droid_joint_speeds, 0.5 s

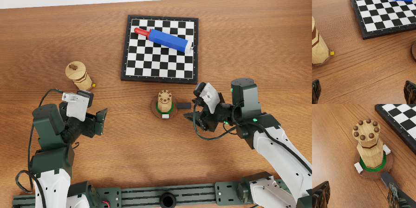R joints 11 69 30 -12 -42 -24, 253 -85 128, 35 75 -57, 82 -53 -20, 59. L joints 9 47 26 -20 26 19, 267 217 150, 74 -33 -59, -38 -92 3, 85. Camera 8 26 895, 33 0 -94, -5 -100 -1

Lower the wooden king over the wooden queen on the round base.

[0.00, 0.00, 0.00, 0.00, 0.00, 0.00, 0.37, 0.30, 0.53, 0.00, 0.50, 0.00, -0.02, 0.09]
